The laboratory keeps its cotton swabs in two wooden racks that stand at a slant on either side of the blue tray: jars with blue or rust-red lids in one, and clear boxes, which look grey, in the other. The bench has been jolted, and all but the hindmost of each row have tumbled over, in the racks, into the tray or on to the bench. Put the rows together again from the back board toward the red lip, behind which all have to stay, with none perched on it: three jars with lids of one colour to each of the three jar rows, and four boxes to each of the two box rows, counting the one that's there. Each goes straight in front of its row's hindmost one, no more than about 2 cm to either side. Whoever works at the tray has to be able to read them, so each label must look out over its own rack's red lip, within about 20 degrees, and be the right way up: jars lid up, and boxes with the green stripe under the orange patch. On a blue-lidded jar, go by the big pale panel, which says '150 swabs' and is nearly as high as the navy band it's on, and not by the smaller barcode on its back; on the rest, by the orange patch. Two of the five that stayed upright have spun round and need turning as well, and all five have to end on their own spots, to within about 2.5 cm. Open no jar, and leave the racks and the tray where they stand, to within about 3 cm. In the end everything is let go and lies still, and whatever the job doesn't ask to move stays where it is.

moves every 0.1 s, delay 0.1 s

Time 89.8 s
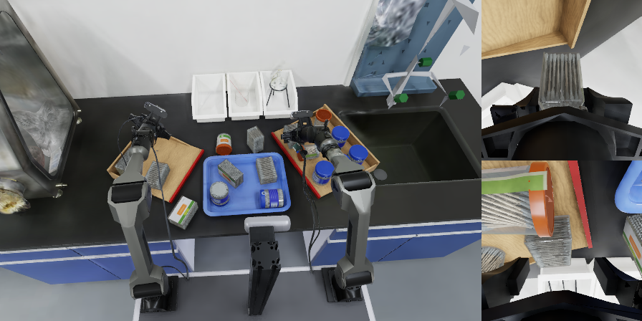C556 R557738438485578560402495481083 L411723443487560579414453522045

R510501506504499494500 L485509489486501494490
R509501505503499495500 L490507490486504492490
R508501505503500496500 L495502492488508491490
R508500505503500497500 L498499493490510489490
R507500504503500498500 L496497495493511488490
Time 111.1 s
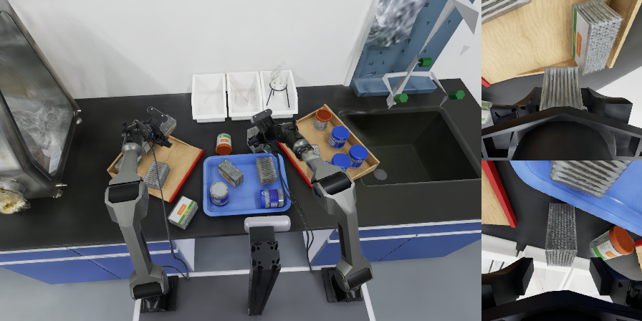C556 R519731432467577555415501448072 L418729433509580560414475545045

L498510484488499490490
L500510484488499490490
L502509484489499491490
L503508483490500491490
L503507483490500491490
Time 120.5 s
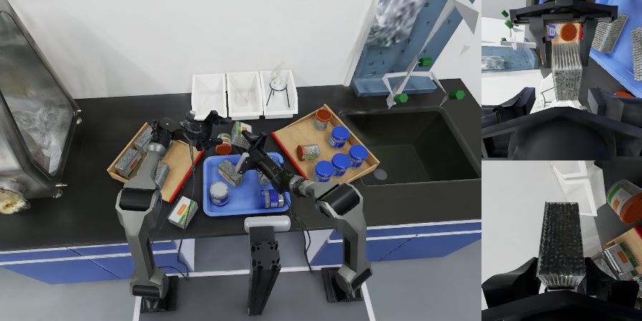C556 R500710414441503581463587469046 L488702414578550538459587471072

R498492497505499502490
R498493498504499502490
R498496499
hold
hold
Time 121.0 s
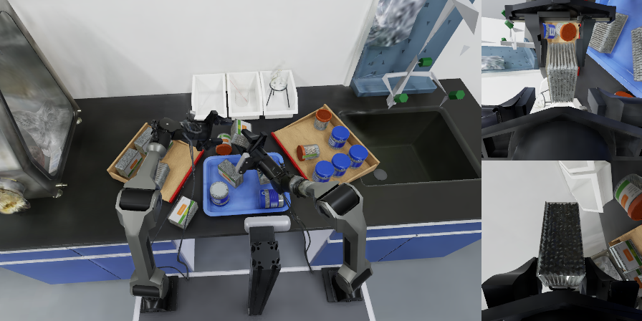C556 R500707413441498580461588473046 L488702414578550538459587471072

hold
hold
hold
L499500501
L498500501
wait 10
L501502500501498500500
L501502499501497500500
L500502500501497500500
hold
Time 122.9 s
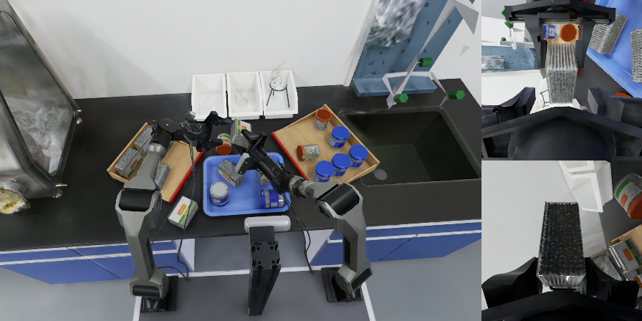C556 R499707413441499580461588472046 L488703413578550538460586470072

hold
hold
hold
hold
hold
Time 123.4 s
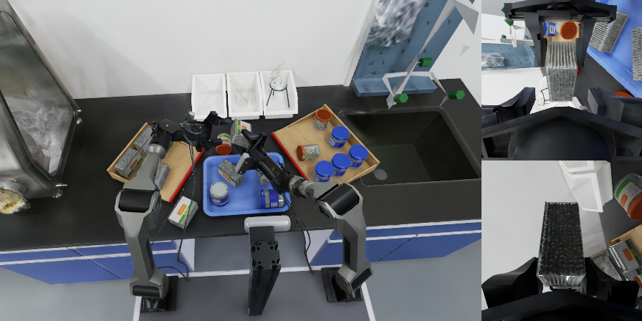C556 R499707413441499580461588472046 L488703414577549540460587471072

hold
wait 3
L500500499
L501501499
hold
hold
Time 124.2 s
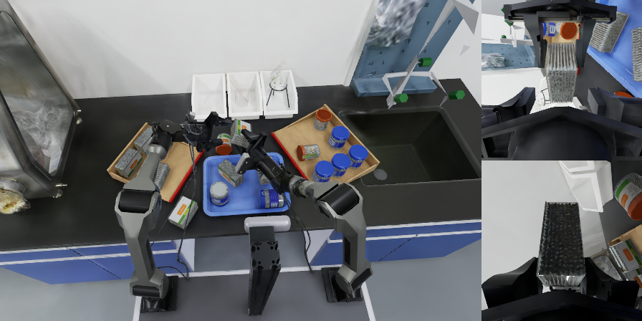C556 R499707413441498580461588473046 L488703413577549540460587471072

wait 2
R502502503496501502490
R504503507492503505490
R507506511487505507490
R509507513483506509490
R510508514480507511490
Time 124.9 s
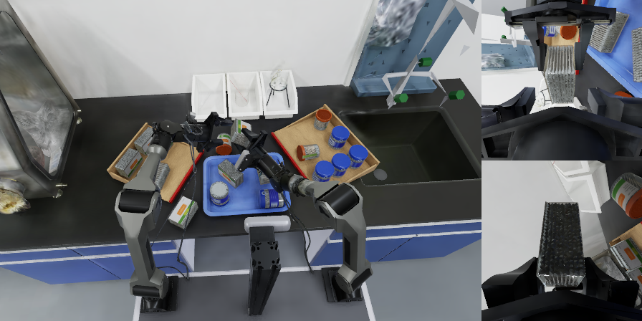C556 R500709415443504582455582465046 L488703413577549540460587471072

R511508514480507513490
R511507513480508514490
R512506512480508514490
R511506510479508514490
R510506509479507514490
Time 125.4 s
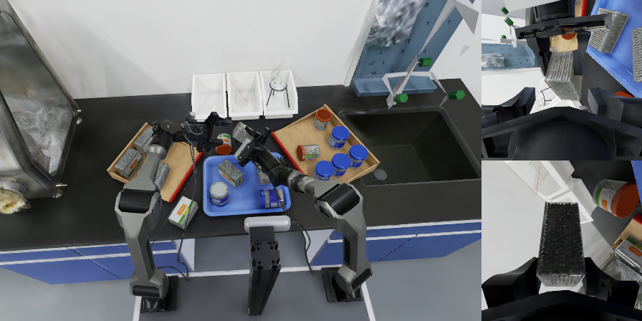C556 R502713420450519584438561450046 L488703413577549540460587471072

R508505507480507514490
R507504505481507515490
R505503504481507515490
R504503503480506515490
R502503501480506515490 L493498496505500503513
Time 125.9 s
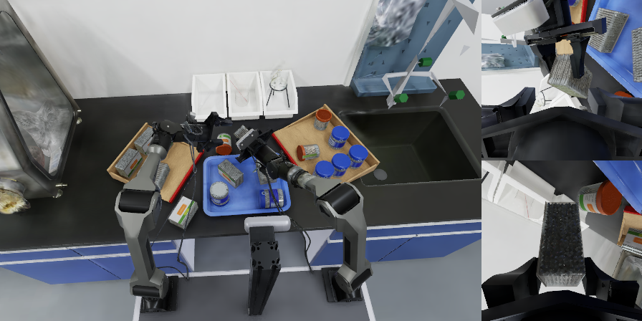C556 R503715422453533582424532443046 L488703413577549540460587471072

R502504500480505515490 L486497492508500505513
R500505498480505515490 L479494488513500508507
R499505497480505514490 L474493487515500510500
R497505496480504513490 L469492487517500512500
R496505495480504513490 L468493487518500513500
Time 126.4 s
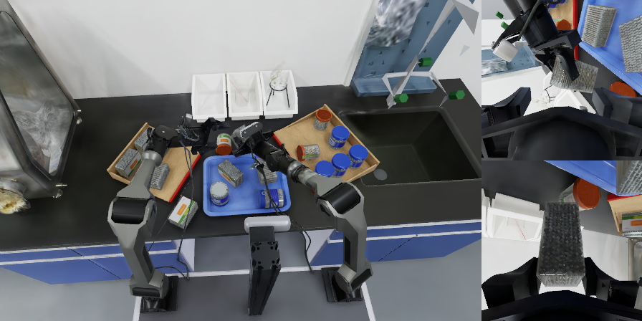C556 R501716421452544575416501446046 L482699407573550547450586486084

R495504494479504514490 L468493487519500514500
R493503492479503515490 L469494487519501515500
R492502491479502515490 L469494488518501516500
R490501489479501514490 L470495489518500516500
R489500487478501514490 L471495490518500516500
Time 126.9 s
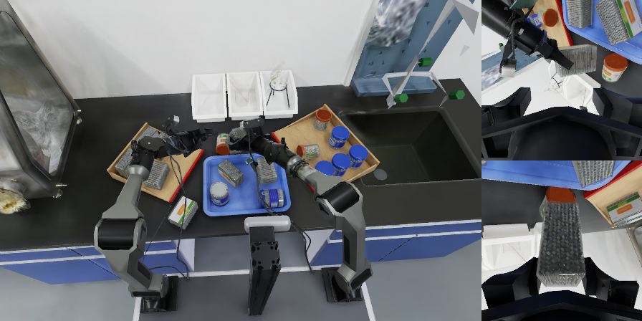C556 R497716419447552567415472454046 L473693400566548557437577508084

R487499485477500514490 L471496491517500517500
R486498484477500515490 L472495492517499517500
R485496482477500515490 L472495492516499517500
R484494480476499515490 L472495492516499518500
R483492479476498515490 L473495493516498518500
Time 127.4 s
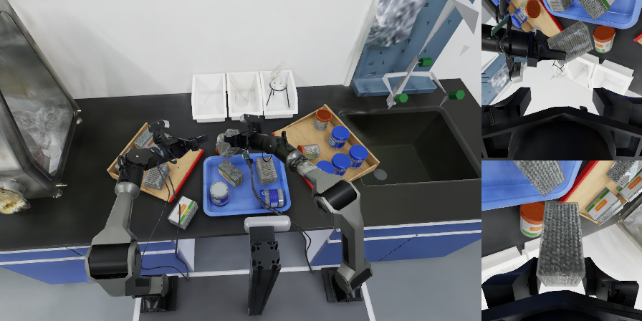C556 R491713415439557554422446469046 L464686393557544569423558527084

R483489477475497515490 L473495494516498518500
R482488476475496515490 L473494495515497518500
R481485473475495515490 L474493496515497518500
R481482472475494515490 L474492496514496518500
R481480470475493515490 L475493497513496518500
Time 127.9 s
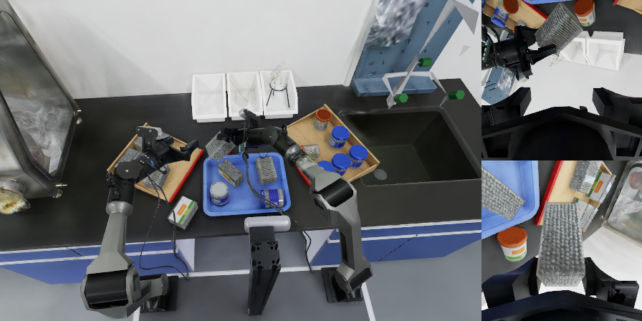C556 R483707409427558537435425490046 L456677386547536580412527540084

R481478469475492515490 L475493498513495518500
R484478469477491513490 L477496500511495517500
R485479469479490512490 L478498502509495515500
R491485474485491508490 L482504506504495510500
R495490479490493506490 L485509510500496506500
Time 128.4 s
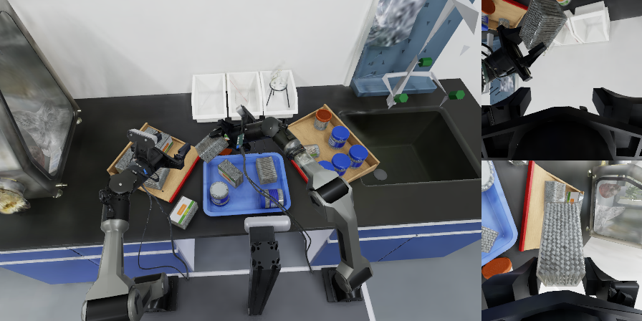C556 R478700403419554521446416507046 L451670380540528587409502541084

R497494482493494504490 L487512513497496503500
R498495483494494503490 L488514513496496503500
R498495483494494503490 L490514513496496502500
R498495483494494503490 L490513513496497502500
R498495485495494503490 L491512512497497501500
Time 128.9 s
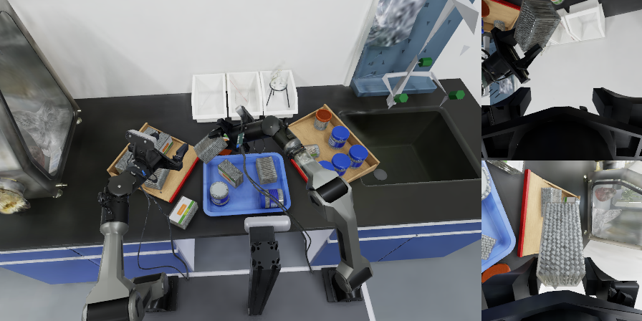C556 R478699402417553518447416509046 L450671381538529588408500540084

R499496489497496502490 L494508509498498500500
R500497493499497501490 L496503505
R500498496 L498501502
R500500498
hold
